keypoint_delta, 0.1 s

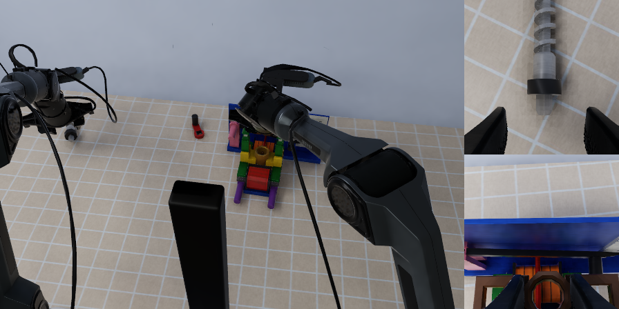R 76 638 665, 14 79 59, 98 -3 -19, 30. L -382 698 724, -13 89 43, 95 0 31, 47. Camera 766, 0 74 67, 100 0 0

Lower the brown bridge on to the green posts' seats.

R496490497512497500486498505 L500500500504500501496500499
